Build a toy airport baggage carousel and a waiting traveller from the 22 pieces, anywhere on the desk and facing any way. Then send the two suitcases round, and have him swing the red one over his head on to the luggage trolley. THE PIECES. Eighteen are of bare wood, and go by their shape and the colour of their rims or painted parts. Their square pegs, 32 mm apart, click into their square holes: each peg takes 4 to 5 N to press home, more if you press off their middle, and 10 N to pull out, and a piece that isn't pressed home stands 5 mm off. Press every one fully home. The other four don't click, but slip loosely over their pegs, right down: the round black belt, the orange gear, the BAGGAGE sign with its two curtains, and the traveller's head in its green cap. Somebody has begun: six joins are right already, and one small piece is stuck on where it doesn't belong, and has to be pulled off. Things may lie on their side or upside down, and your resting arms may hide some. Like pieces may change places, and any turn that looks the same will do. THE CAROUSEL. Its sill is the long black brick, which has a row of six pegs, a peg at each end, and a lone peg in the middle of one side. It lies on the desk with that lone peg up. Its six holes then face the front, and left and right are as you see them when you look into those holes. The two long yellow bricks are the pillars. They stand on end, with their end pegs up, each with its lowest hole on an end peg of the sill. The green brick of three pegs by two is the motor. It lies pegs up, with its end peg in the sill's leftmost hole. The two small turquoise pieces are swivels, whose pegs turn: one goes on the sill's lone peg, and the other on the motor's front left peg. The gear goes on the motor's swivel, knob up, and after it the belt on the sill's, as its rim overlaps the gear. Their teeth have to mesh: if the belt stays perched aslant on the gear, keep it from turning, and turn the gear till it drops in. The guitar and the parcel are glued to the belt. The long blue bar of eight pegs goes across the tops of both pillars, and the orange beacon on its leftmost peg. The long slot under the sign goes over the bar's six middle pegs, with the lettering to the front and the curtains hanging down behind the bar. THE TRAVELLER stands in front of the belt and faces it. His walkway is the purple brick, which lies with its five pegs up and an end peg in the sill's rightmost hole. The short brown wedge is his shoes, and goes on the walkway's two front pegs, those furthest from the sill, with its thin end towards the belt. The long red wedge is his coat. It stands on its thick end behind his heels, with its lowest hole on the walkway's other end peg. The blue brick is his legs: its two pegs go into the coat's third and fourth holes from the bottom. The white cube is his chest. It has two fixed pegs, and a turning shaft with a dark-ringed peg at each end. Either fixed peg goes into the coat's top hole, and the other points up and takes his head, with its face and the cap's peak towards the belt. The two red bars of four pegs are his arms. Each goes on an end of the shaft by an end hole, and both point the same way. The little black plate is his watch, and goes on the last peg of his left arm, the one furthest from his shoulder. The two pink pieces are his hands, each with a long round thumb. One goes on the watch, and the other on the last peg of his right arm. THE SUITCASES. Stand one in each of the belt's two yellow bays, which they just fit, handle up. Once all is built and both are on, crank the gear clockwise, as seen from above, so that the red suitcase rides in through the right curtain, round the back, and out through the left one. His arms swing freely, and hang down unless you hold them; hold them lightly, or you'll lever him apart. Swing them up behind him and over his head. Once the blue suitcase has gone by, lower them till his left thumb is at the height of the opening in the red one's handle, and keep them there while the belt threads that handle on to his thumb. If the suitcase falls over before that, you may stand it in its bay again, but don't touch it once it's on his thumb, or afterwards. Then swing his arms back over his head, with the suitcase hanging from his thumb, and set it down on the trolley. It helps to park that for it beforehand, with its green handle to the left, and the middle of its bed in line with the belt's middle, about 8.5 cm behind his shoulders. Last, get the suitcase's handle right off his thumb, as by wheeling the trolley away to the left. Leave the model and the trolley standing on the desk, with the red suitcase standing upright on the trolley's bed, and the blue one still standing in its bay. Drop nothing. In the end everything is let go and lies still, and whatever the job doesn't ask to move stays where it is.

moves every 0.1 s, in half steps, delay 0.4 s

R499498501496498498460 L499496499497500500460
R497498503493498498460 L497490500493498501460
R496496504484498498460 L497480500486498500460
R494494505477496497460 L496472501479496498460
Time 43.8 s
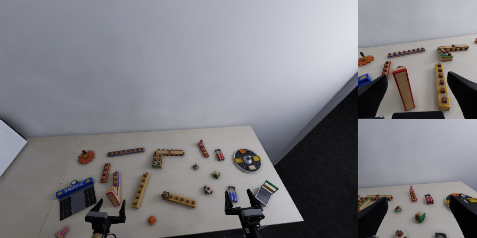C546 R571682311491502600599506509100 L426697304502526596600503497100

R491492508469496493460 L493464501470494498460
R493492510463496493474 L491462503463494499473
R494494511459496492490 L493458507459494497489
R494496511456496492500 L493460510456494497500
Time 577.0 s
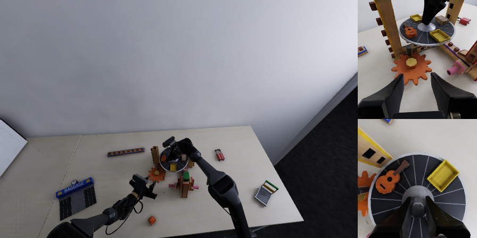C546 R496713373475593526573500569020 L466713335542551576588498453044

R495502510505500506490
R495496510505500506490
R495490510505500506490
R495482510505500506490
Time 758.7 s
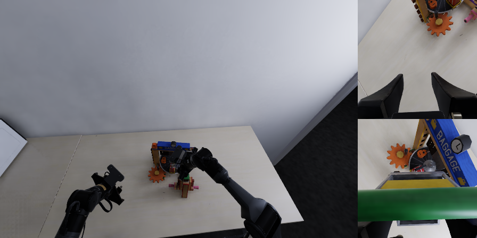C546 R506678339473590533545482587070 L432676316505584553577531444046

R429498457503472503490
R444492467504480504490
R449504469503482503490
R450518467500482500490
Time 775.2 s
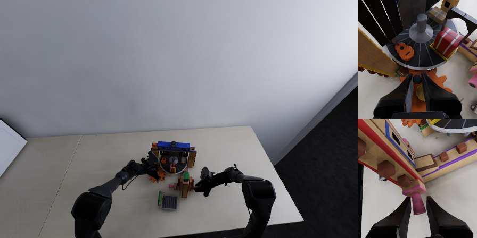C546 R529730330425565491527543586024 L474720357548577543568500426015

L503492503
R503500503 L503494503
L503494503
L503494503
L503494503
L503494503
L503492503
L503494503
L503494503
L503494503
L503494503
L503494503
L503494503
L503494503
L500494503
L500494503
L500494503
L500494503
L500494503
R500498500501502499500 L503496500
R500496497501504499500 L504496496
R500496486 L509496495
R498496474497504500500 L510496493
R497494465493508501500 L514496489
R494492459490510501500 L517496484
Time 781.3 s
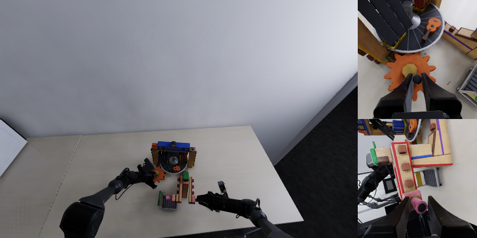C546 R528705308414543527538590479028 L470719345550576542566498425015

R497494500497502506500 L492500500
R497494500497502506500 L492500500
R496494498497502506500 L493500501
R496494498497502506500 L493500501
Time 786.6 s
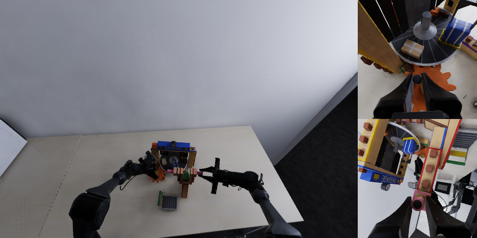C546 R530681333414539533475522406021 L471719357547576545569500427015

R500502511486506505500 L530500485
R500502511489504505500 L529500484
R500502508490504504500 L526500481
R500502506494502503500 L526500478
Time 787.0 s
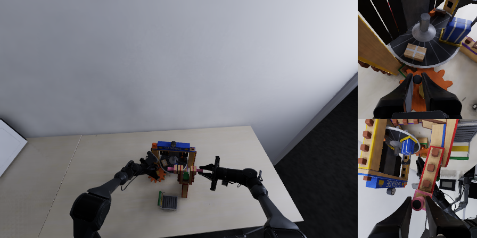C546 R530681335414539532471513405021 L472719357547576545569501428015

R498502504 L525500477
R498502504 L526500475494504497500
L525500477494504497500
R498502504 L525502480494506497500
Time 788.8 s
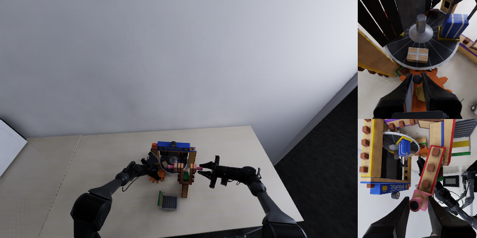C546 R530683338414539532466502406028 L474719356547576545568501427015

R504504521476512509500 L523508478
R505506523476512509500 L523508472
R505508523474512511500 L521508469496504498500
R505508523474514511500 L519508465496506498500
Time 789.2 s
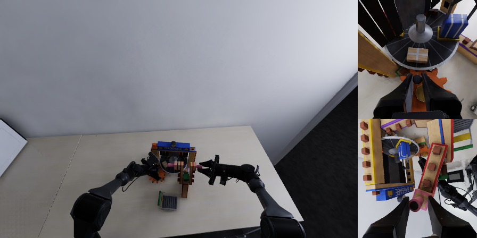C546 R530684341414539531461487409028 L474719356547576545569501427015

R505508523474514511500 L517508462496506498500
R505510523474514511500 L514510462496506498500
R505512523474514511505 L508510465494506500500
R506512521474514511505 L504510469496506501500
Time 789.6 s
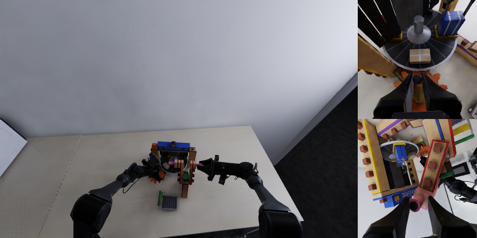C546 R530686345413539531456471415028 L476719354546575547570502428015

R506512521474514511500 L498510472496504501500
R505510520476512509500 L495510474
R505506514483510505500 L496510481
R505506511486508505500 L493510484
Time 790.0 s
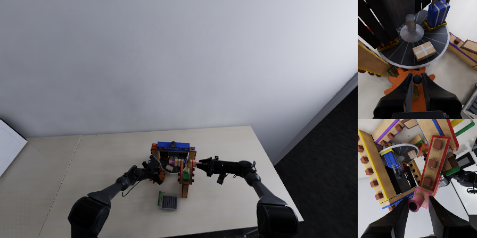C546 R530688348413539531453456424033 L477719350548575545569500427015

R505506511489508505500 L491508484
R505506511490506504500 L489508486
R504504510491506503500 L486508488
R504500507494504503500 L487508493
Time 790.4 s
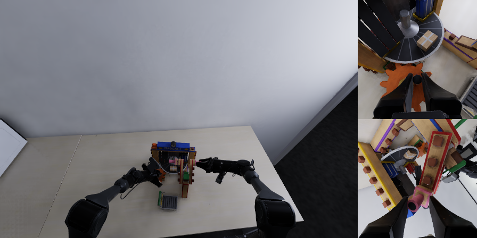C546 R530690350413539531451445432033 L476719347548576544568500426015

R504496504 L490508495
R504496504 L494508497
R504494502 L496508498
R504494502 L496506498
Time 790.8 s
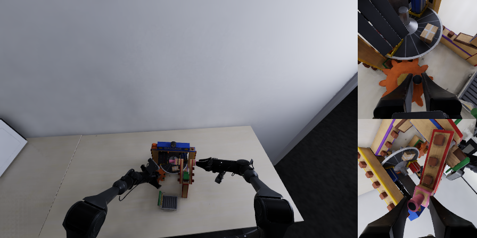C546 R530692351413539531450440437033 L475719345549576544567500426015

R504494502 L496506498
R503494503 L496506498
R504494502 L496508498
R503494503 L497508497
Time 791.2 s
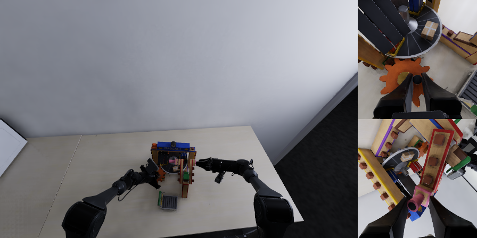C546 R530692351413539531450439438033 L474719345549576543567499426015

R501494501 L497506497
R503494503 L497506497
R501494501 L497506497
R503494503 L499506499
R503494503 L499506499
R503494503 L499506499
R501494501 L499506499
R503494500 L497506500
R503496500 L499506499
R501496501 L499506499
R503496500 L499506499
R503494500 L499506499
R503496500 L497506500
R501496501 L499506499
R501494501 L499506499
R503494500 L499506499
R503494500 L499506499
R501496501 L499506499
R500498503499500501500 L499506499
R498500504494502503500 L499508499
R500506508489504505500 L496508496
R502512511484508507500 L493508496
R502520514480510508500 L490508495
R502524514479510509500 L489508497
R502528514477510508500 L486508497
R502528514477510508500 L486508497
R502530511479510509500 L484508498
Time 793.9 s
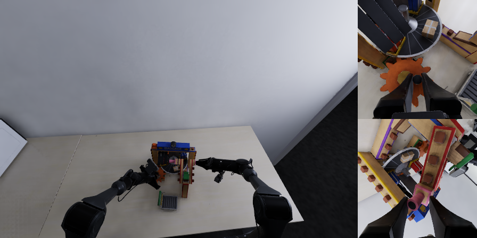C546 R530694353413539531450433445033 L474719345549576543567500426015

R502530511479512509500 L486508500
R503518506486508505500 L487506501
R503518503489506505500 L490506501
R503520500490504504500 L491506503
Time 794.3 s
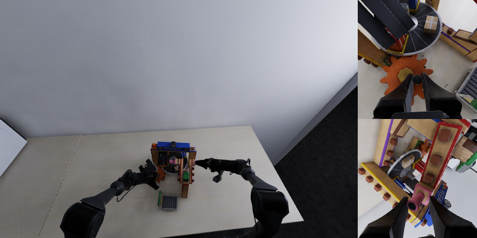C546 R531699355413539530451424457033 L473719344549576543567499425015

R503522500491504503500 L491506503
R501516499494504503500 L491506503
R503514497494504503500 L491506503
R503516497494504503500 L491506503
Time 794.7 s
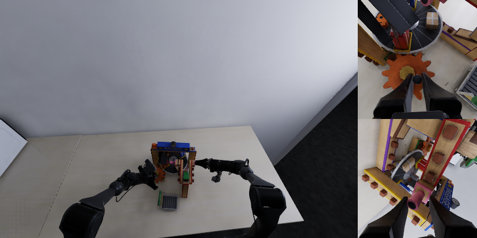C546 R531702356413539531452420464033 L472720344549576543567499426015

R503516497 L491506503
R503516497 L491508503
R503514497 L493506504
R503510497 L493506504
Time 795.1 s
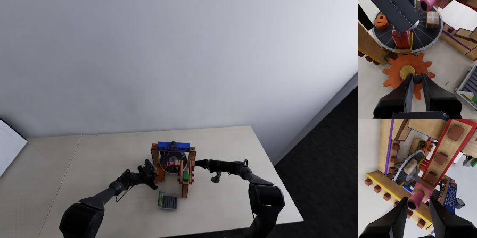C546 R531705356413539531452418468033 L471720344550576543567498426015

R503508497 L494506503
R503504497 L494506503
R503504497 L494506503
R503504497 L494506503
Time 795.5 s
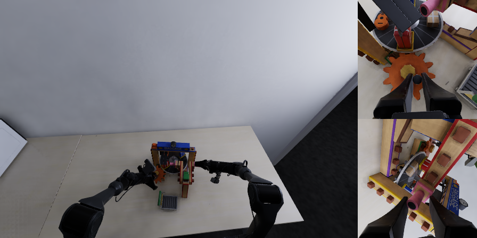C546 R531706356413539531452418469033 L471720344550576543566499425015

R502504496 L494506503
R503504497 L494506503
R503502497 L494506503
R503502497 L494506503
R503502497 L496506504
R502504496 L494506503
R503502497 L494506503
R503502497 L494506503
R502502496 L494506503
R503502497 L496506504
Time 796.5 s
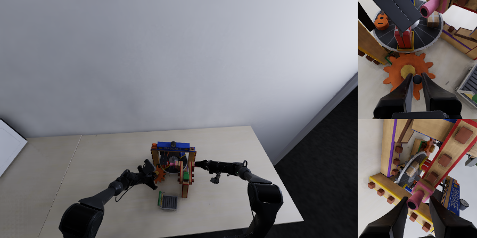C546 R531707356413538531452418469033 L471720344550576543566499425015

R503502497 L496506504
R502502496 L496506504
R502502496 L494506503
R503502497 L494506503
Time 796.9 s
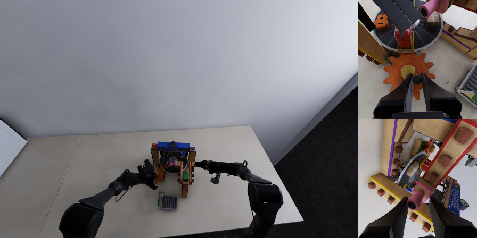C546 R531707356413539531452418469033 L471720344550576543566499425015

R503502497 L497506503
L497506503
L494506503
L497506503
L497506503
L497504503
L497504503
L497506503
L497506503
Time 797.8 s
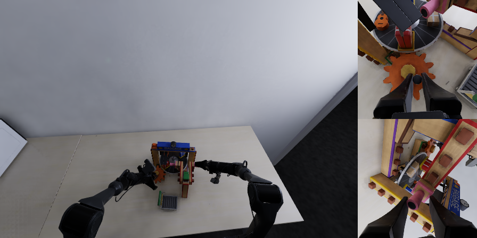C546 R531707356413539532452418469033 L471720344550576543566499425015

L497506503
L499504501
L500504500
L496504501
L491504503
L487504504
L486504505
L484504507
L487504507
L488504508
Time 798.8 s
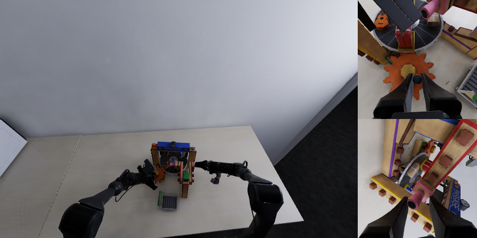C546 R531707356413539532452418469033 L470720344549576543567499425015

L493504507
L496504507
L497504506499506501500
L498504507499506501500
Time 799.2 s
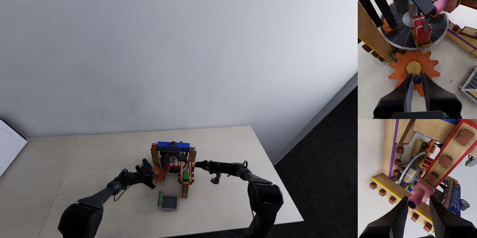C546 R531707356413539532452418469033 L467720346548576544569499427015

L500502506497506500500
L498502507
L500502508
L501504510
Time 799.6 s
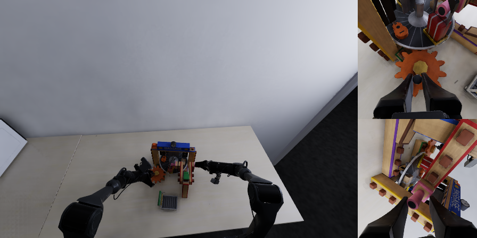C546 R531707356413539532452418469033 L466720348548576545569500427015

L503504509
L503504506
L503504503
L503504500
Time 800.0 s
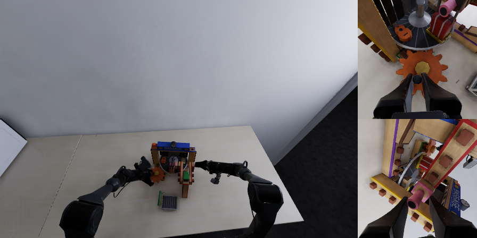C546 R531707356413539532452418469033 L465720349548576544568499427015

L503504500
L503504500
L503504500
L503504500
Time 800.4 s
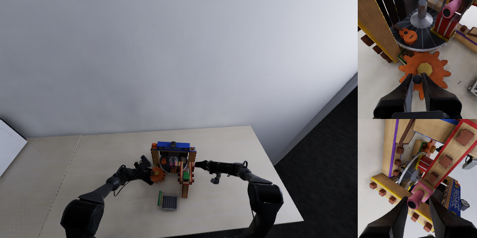C546 R531707356413539532452418469033 L465720350549576544568499427015

L503504500
L503502500
L503502497
L503504497
L503504497
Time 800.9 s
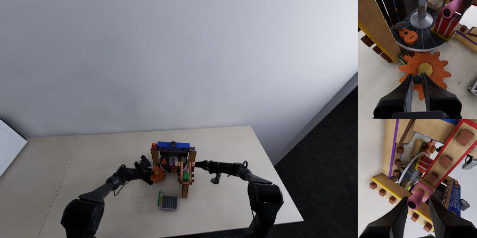C546 R531707356413539532452418469033 L465720350549576543567499426015

L503502497
L503504497
L503504497
L503502497
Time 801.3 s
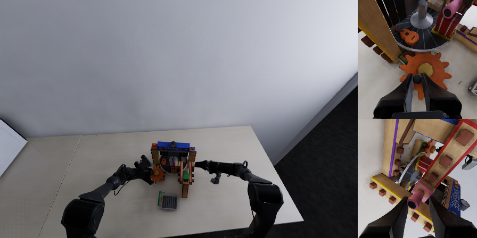C546 R531707356413539532452418469033 L465720350549576543567499426015

L503504497
L503502497
L503502497
L503504497
L503504497
L503502497
L503502497
L503504497
L503504497
L503502497
L503502497
R500496497 L503504497
R500494494 L503502497
R499488493 L503502497
R499484493501498499500 L503504497
R499478493504496499500 L503504497
R499476493506494497500 L503502497
R497472491510492496500 L502504496
R497468491514492495500 L502504496
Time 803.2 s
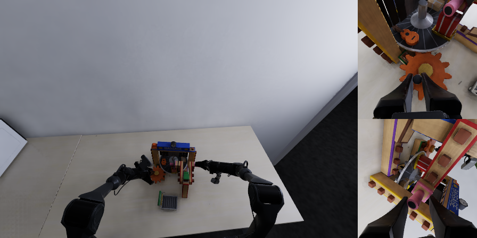C546 R531705356413538532452418468033 L465720350549576543567499426015

R499464490519490493500 L502504496
R498464489520490492500 L502504496
R498470489519490493500 L502504496
R496474490517490495500 L502502496
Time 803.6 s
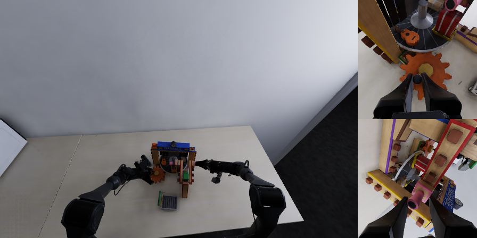C546 R531702355414539532451421463033 L465720351549576543567499426015

R496480490513490496500 L502502496
R496482490510492496500 L503502497
R496486493507494499500 L502502496
R497490494504496499500 L502502496
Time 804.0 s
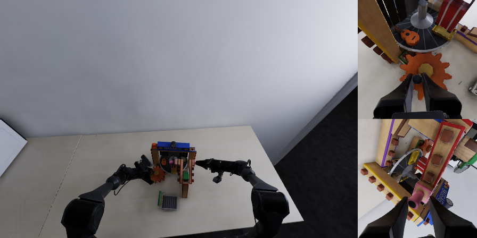C546 R531698354414539533449427454033 L465720351549576543567499426015

R497494494 L502504496
R496494496 L503502497
R496496496 L503502497
R496496496 L502502496
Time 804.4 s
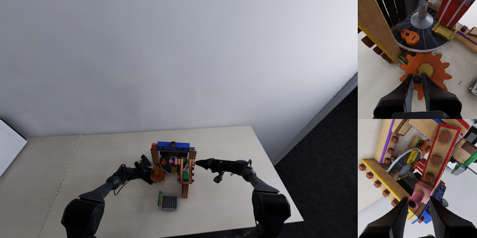C546 R531696354414539532449430450033 L465720351549576543567499426015

R496496496 L502502496
R496496496 L502502496
R496496496 L503502497
R497496497 L502502496
R497496497 L502502496
L503502497
L502502496
L502502496
L503502497
L503502497
L502502496
L502504496
L503502497
L502502496
L502502496
L503502497
L503502497
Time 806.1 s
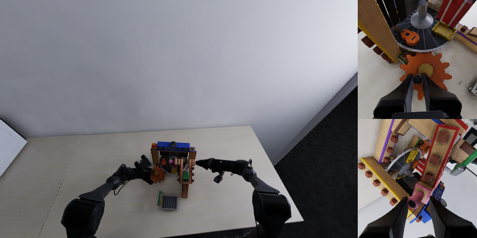C546 R531695353414539532450430449033 L465720351549576543567499426015

L502502496
L502502496
R497498497504498499500 L503502497
R495494494506496497500 L503504497
R493488490514492495500 L502502496
R493482487520490492500 L502502496
R493478481529486490500 L503502497
R495478477533484488500 L503502497
R496480476536484485500 L502502496
R499484476537484484500 L502502496
R499486476537484484500 L503502497
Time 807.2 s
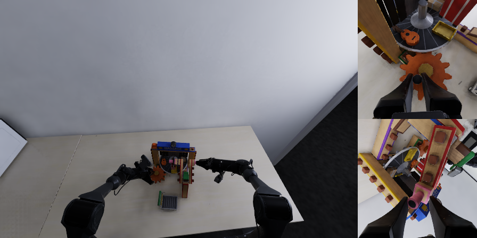C546 R531692352413539532450437441033 L465720351549576543567499426015

R499488476537484484500 L503502497
R499490476537484484496 L503502497
R501492475537486484500 L503502497
R501494475537486484500 L502502496
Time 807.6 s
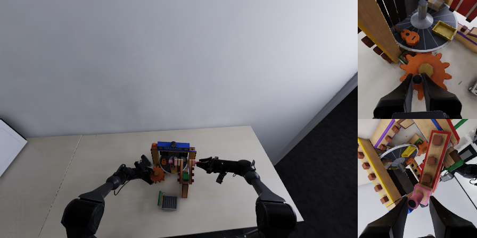C546 R530687348413538531453454425033 L465720351549576543567499426015

R501496475537486484500 L503502497
R502498473537484484500 L503502497
R501500472537486484500 L502502496
R501502472537486484500 L502502496
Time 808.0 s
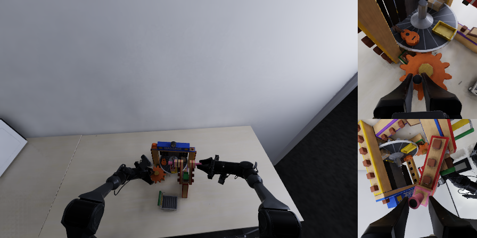C546 R530684344413538531458475413030 L465720351549576543567499426015

R502504473537486484500 L503502497
R504506472537486484495 L503502497
R502508470537486484495 L502502496
R504510472537488484500 L503502497
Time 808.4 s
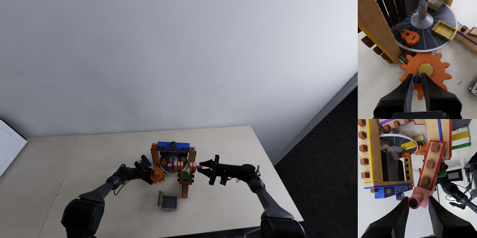C546 R530682338413538531465496406030 L465720351549576543567499426015

R504512472539488483500 L503502497
R505514473539488483500 L503502497
R505516473539490483500 L503502497
R505520473536490483500 L503502497
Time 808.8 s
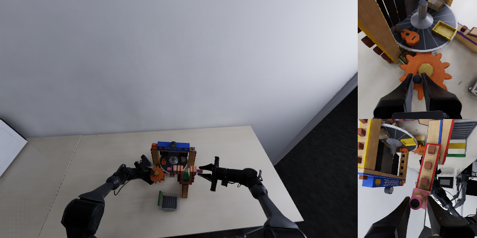C546 R529680332412537530476518405026 L465720351549576543567499426015

R505524473534492484500 L502502496
R506526475530494485500 L503502497
R506528475529496487500 L503502497
R506530478529496487500 L502502496
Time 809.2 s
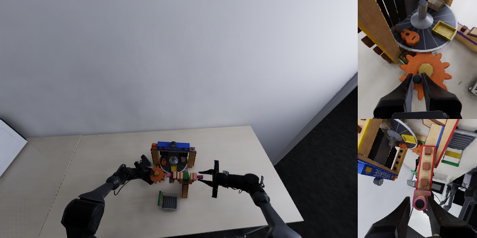C546 R528681326412538529486538409026 L465720351549576543567499426015

R506530480532494487500 L502502496
R506532486536494485500 L503502497
R506532489539494486500 L503502497
R507532493540494484500 L503502497
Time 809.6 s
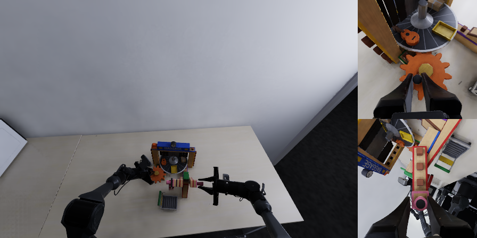C546 R528684318412538528496552415026 L465720351549576543567499426015

R507532496543494484500 L503502497
R508536500543494484500 L502502496
R510538502543496484500 L502502496
R510538505542496483500 L503502497
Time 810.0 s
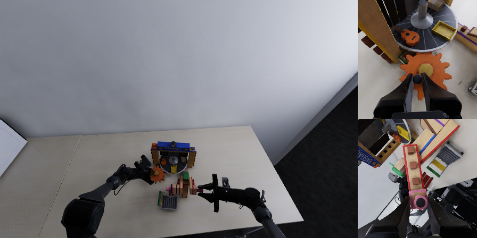C546 R527689312412539526507567426026 L465720351549576543567499426015

R510540507542496483500 L503502497
R511540509542494483500 L503502497
R510542510542492483500 L502502496
R508544512539490483500 L503502497
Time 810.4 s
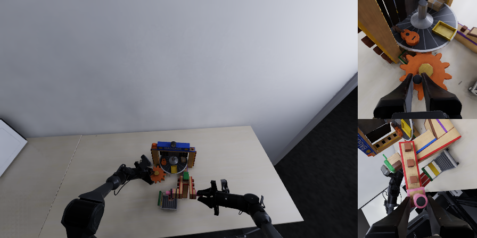C546 R527694308411538526517580443026 L465720351549576543567499426015

R510546513536490483500 L503502497
R511546514533488483505 L502502496
R511546514532484481505
R511536517522492485500 L503502497
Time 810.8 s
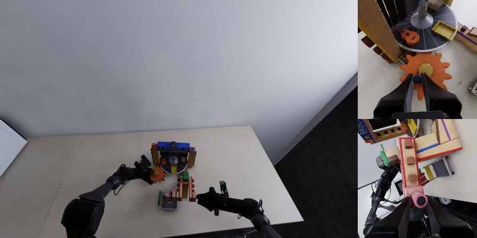C546 R526698306411538526527589465026 L465720351549576543567499426015

R511534517520490486500 L503502497
R511534517517488486500 L502502496
R512532519517486486500
R511530517517486486500
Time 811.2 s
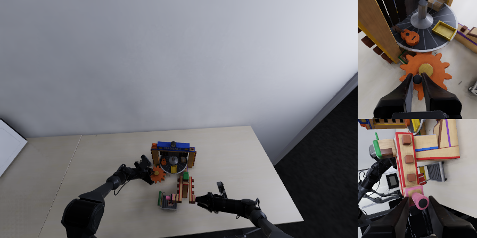C546 R526703305411539522536592483030 L465720351549576543567499426015

R508528517517486486500 L503502497
R508524517514490489500
R508522517513492490500 L503502497
R508522517513494490500
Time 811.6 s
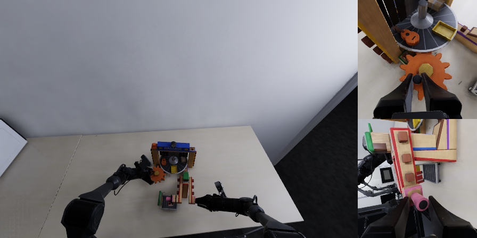C546 R527707305411542516541591493030 L465720351549576543567499426015

R508518514512496492500
R507516513507500493500
R507514513506502495500
R507514513503502494500
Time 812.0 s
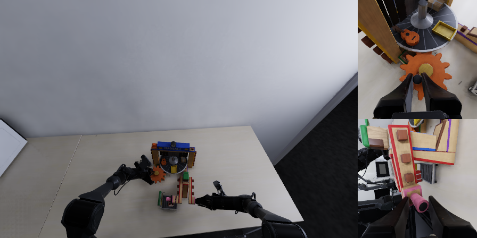C546 R527709306411543513544590502030 L465720351549576543567499426015

R507514513503502494500
R507514513503502494500
R507512513503502494500
R507512513503504494500
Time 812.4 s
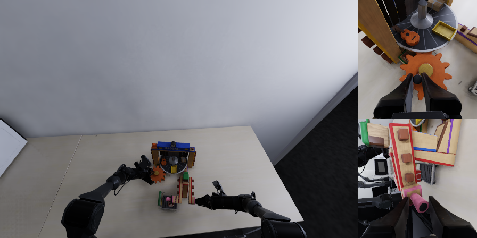C546 R527709306411544513544589505030 L465720351549576543567499426015

R507512513503504494500
R507512513503504494500
R508512514503504494500
R508512514503504494500
R507510513
R505510511
R505510511
R505510511
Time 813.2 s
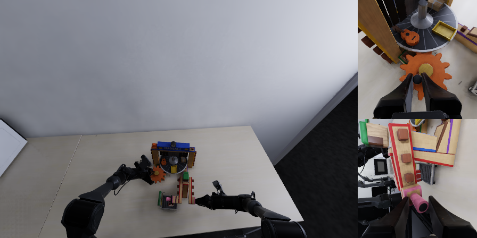C546 R527710306411544513545589505030 L465720351549576543567499426015

R505510511
R505510511
R505508509
R504504507
R501502504
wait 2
